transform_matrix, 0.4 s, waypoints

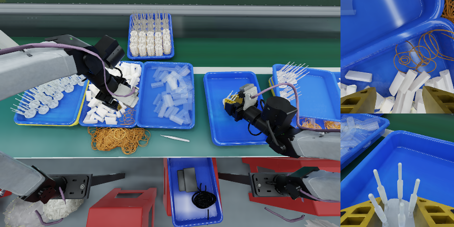R 319 -244 68, 79 43 -43, 48 -88 0, 28. L 304 187 90, -4 -17 -99, -91 42 -4, 48. Camera 58 10 576, 37 -1 -93, -1 -100 1
right matrix: 0.379 0.479 0.792 0.319 0.210 -0.878 0.430 -0.244 0.901 0.003 -0.433 0.068; gripper: 0.028
left matrix: -0.423 -0.906 -0.036 0.304 -0.891 0.422 -0.166 0.187 0.166 -0.038 -0.985 0.090; gripper: 0.048

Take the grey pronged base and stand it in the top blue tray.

right matrix: 0.375 0.446 0.813 0.321 0.189 -0.895 0.403 -0.246 0.907 0.003 -0.420 0.064; gripper: 0.024
left matrix: -0.415 -0.907 -0.072 0.296 -0.897 0.421 -0.132 0.190 0.150 0.010 -0.989 0.076
